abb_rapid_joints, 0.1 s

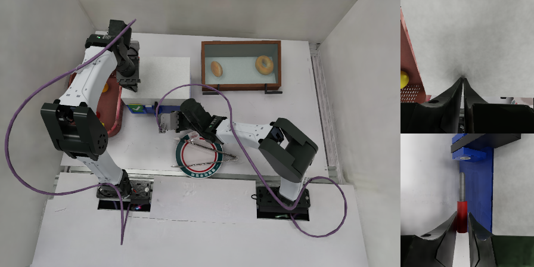R joints 56 114 66 12 -4 -48, 302 115 68, 39 70 -60, 83 2 56, 14. L joints -4 105 95 -64 0 -6, 374 283 159, 26 1 -97, 5 -100 0, 0. Camera -26 25 839, 31 0 -95, 5 -100 2
T_ROB_R: MoveAbsJ [56.1,113.9,65.8,11.9,-3.7,-47.8], vmax, fine, tool0;
T_ROB_R: g_MoveTo 13.9;
T_ROB_L: MoveAbsJ [-4.4,105.4,95.1,-64.0,-0.3,-5.8], vmax, fine, tool0;
T_ROB_L: g_MoveTo 0.0;

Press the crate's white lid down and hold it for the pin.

T_ROB_R: MoveAbsJ [56.0,114.1,65.9,13.3,-4.1,-47.3], vmax, fine, tool0;
T_ROB_R: g_MoveTo 7.2;
T_ROB_L: MoveAbsJ [-3.9,106.1,93.9,-65.0,-0.1,-5.3], vmax, fine, tool0;
T_ROB_L: g_MoveTo 0.3;
